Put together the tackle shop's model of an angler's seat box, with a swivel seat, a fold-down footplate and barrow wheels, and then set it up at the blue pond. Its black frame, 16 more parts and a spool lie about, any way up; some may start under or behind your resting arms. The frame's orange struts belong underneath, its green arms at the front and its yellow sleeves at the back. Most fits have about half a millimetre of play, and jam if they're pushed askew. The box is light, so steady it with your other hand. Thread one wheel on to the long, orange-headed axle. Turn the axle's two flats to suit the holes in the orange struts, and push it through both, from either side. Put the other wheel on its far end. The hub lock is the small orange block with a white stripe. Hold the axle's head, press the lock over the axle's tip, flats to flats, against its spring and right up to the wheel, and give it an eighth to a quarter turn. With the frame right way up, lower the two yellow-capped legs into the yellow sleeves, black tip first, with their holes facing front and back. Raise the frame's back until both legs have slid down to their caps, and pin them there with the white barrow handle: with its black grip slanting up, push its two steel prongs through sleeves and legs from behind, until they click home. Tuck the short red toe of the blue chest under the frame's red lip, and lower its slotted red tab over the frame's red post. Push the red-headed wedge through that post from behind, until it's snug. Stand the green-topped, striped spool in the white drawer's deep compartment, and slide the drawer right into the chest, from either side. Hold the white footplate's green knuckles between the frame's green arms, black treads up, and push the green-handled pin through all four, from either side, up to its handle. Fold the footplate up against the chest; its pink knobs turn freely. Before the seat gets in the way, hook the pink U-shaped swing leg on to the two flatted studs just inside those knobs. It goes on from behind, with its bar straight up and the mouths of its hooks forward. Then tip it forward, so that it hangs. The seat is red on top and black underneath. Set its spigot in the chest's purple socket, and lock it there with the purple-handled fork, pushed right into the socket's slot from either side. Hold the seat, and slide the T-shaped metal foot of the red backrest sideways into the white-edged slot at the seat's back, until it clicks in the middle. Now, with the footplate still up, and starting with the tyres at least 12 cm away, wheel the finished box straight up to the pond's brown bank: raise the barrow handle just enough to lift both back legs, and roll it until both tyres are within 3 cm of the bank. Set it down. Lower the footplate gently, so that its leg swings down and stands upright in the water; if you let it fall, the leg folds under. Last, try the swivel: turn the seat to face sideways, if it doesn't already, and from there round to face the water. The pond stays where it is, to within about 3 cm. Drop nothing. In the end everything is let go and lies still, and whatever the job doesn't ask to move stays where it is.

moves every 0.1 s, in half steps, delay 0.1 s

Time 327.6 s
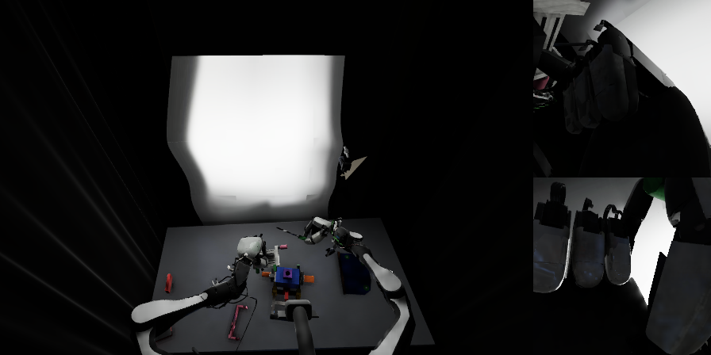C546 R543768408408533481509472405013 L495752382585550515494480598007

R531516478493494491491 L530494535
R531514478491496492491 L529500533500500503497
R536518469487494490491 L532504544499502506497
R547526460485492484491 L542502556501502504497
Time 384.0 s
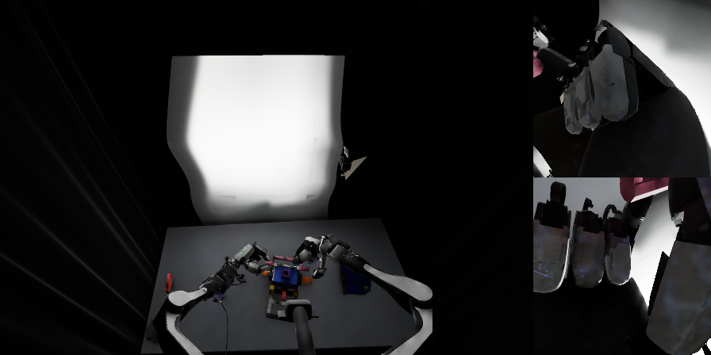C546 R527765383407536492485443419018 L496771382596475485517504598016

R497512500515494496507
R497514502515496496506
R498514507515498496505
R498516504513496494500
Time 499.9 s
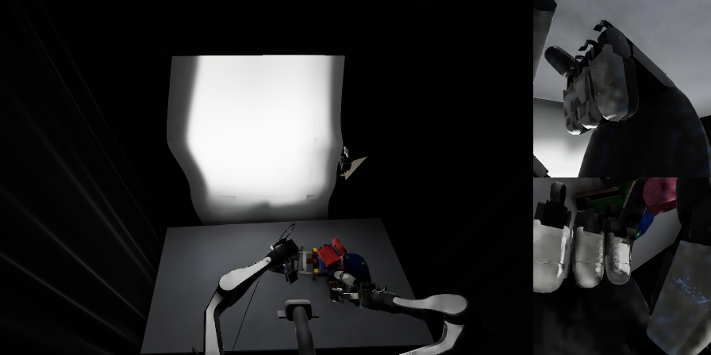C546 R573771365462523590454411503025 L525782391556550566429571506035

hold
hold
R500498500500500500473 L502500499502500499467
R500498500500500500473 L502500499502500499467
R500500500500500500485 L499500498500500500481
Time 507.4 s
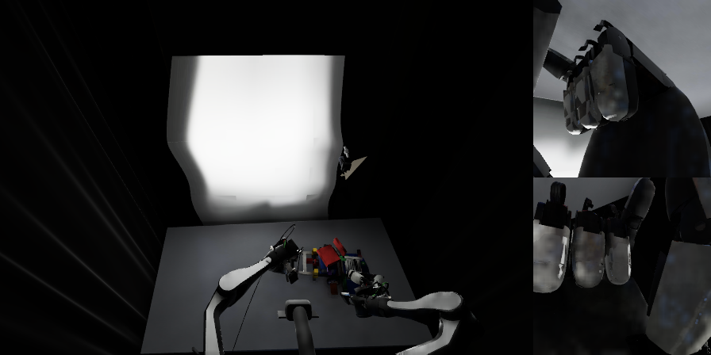C546 R587765368470529591412455485010 L525782391556550566430571506016

R442474533509492495500
R466496522
R484510512
R490508513502502499500
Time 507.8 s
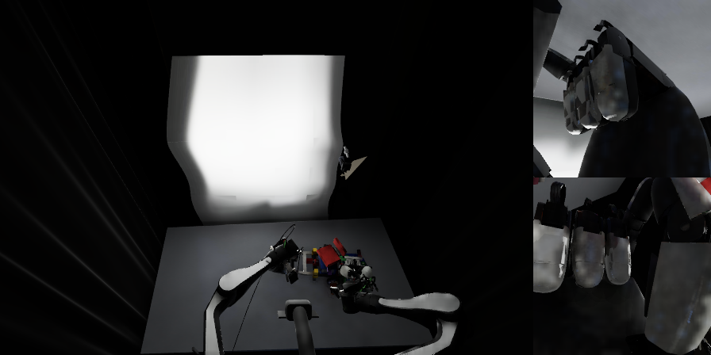C546 R577761373466526590412459478000 L525782391556550566430571506016

R491508515
R490508513
R491506512
R496502508
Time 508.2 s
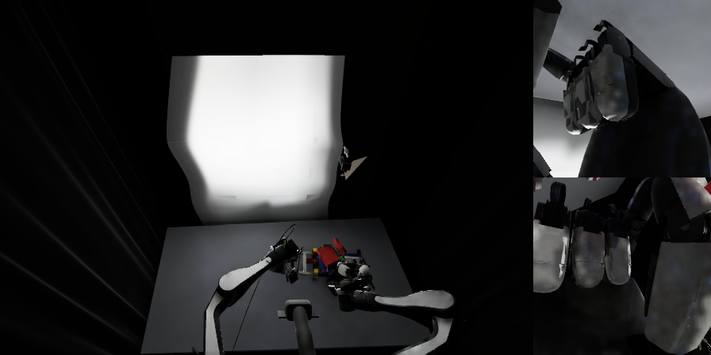C546 R576763375467526591411460479000 L525782391556550566430571506016

hold
hold
hold
R498502507
R494502512
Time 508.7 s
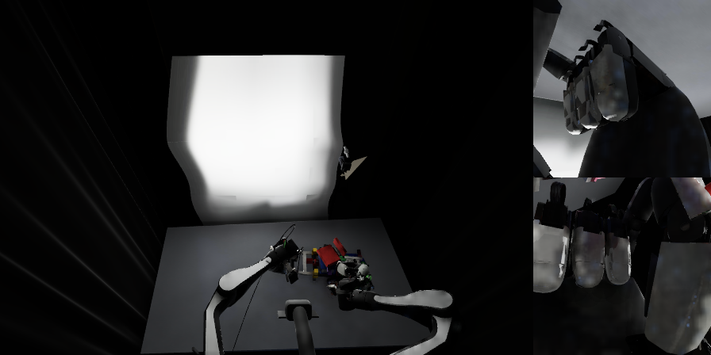C546 R575763376467526591411460479000 L525782391556550566430571506016

R500500516502486499500
R508500517502472499500
R514500517500466500500
R518500519500466500500
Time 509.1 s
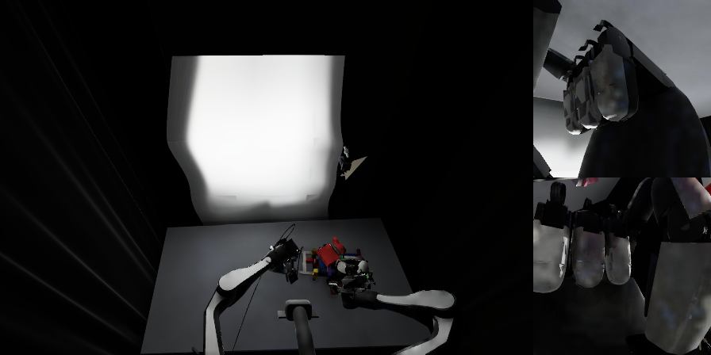C546 R575763379459525588413460471000 L525782391556550567430571506016

R515498519500466500500
R514498517500466500500
R511500517498468501500
R509502518498468501500
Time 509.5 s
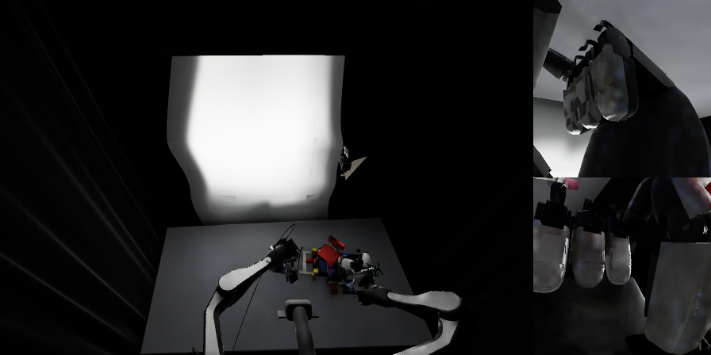C546 R577763383438525574423461449000 L525782391556550566430571506016

R508502519500466500500
R505502519499466498500
R505504519497466500500
R504504518497470500500
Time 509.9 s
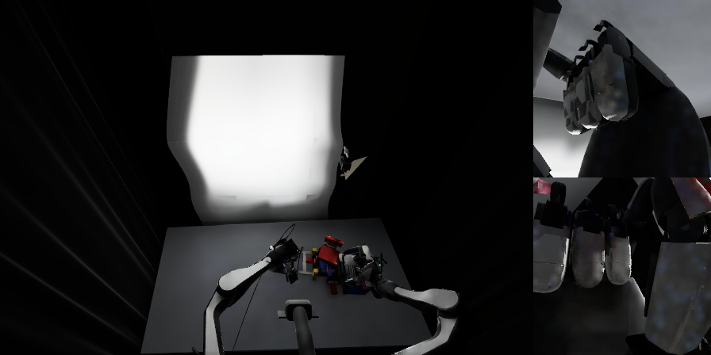C546 R578762387423525558437461433000 L525782391556550566430571506016

R503508510497480500500
R502506509499482498500
R499506511499478498500
R500506510499480498500
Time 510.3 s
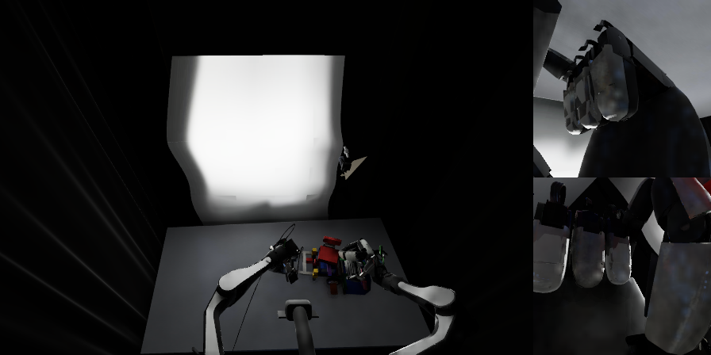C546 R578762390414524546449461424000 L525782391556550566430571506016

R500508510499482498500
R497508510499482498500
R499508506498488497500
R500508503498496497500
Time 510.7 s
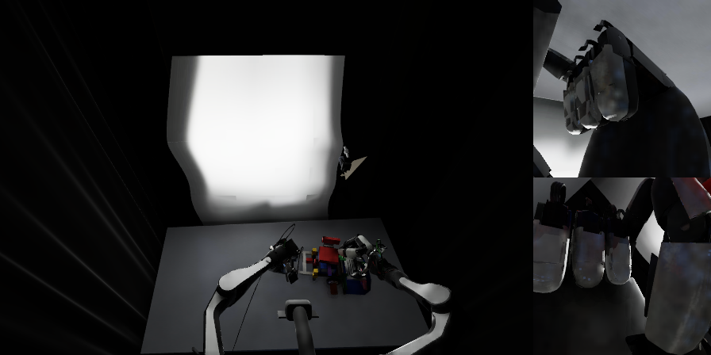C546 R578762392409524535458461418000 L525782391556550566430571506016

R499504498
R496502498
R496504498
R496502498
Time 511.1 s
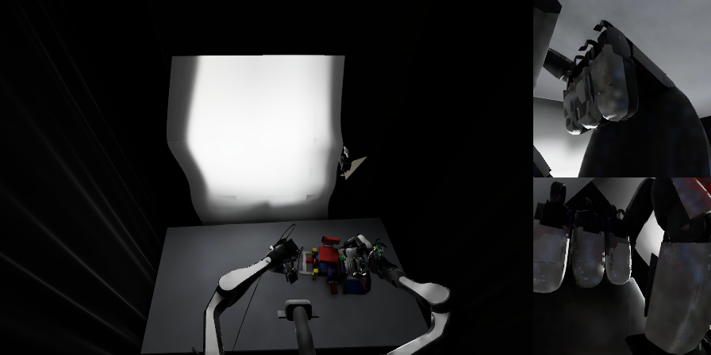C546 R578762392409525534458461418000 L525782391556550566430571506016

R498502497
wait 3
R513488494506496495500
R528476488511492489500
R525468483521488478500
R516462482529486475500
R499462480530486476500
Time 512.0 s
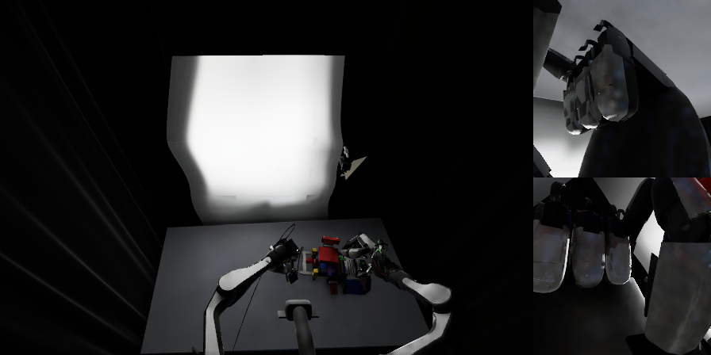C546 R580759390410530531461472412000 L525782391556550566430571506016

R493466478529486475500
R487468477527486476500
R487468477527486479500
R487470474528486478500
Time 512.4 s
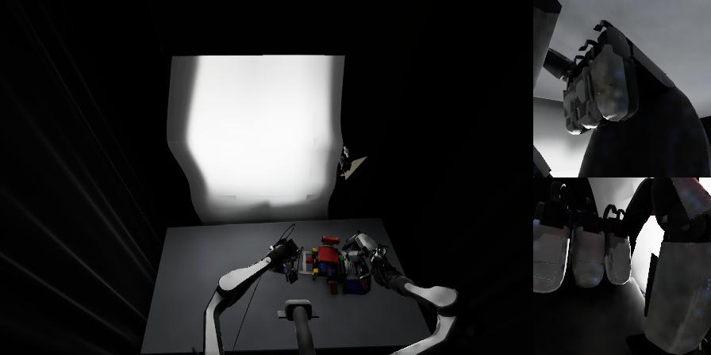C546 R578754386413540528468496405000 L525782391556550566430571506016

R488476472527486476500
R482486468527486476500
R480494468527484476500
R480504468527484479500
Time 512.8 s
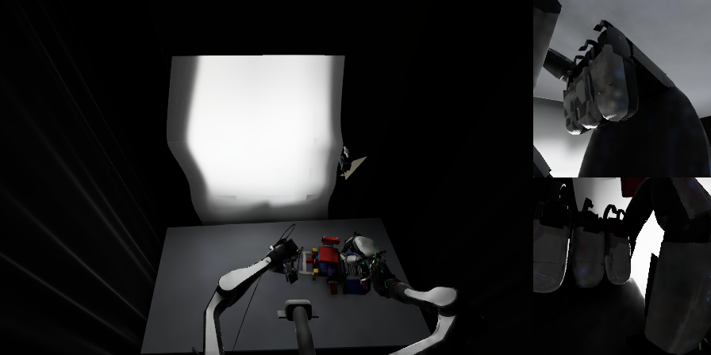C546 R576751381418550528478519404000 L525782391556550566430571506016

R482512471527484479500
R483522472525486477500
R482528471525484477500
R483530475525484477500
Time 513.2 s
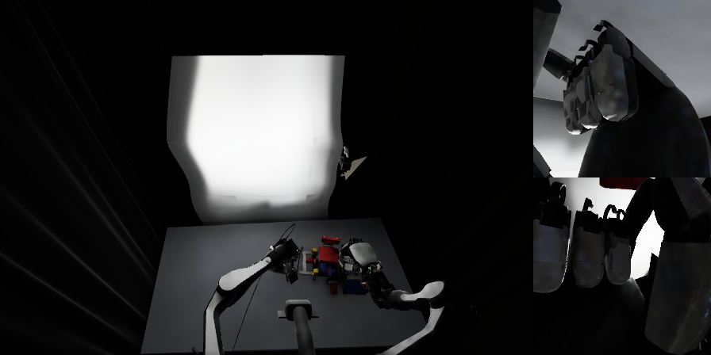C546 R573753376424558530493539408000 L525782391556550566430571506016

R487530480525484477500
R487530480527486479500
R487530480527486479500
R488532491520488484500
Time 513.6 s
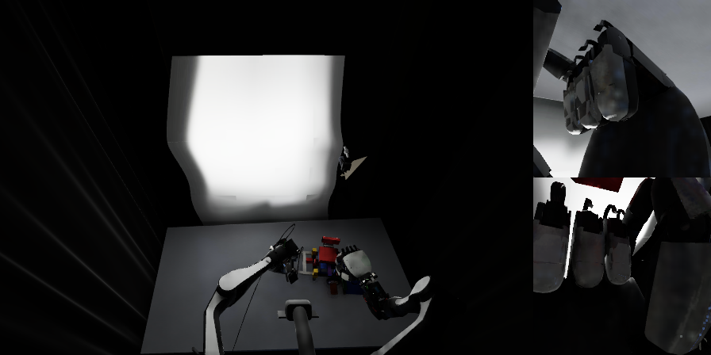C546 R570758372432564534510555417000 L525782391556550566430571506016

R491534505514490489500
R498522517508496494500
R503510520
R511500517
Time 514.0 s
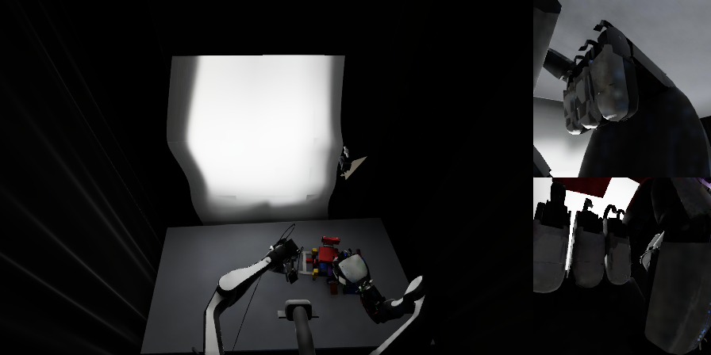C546 R568764372434567535519560422000 L525782391556550566430571506016

R520496515
R526496517
R529496520
R529496523
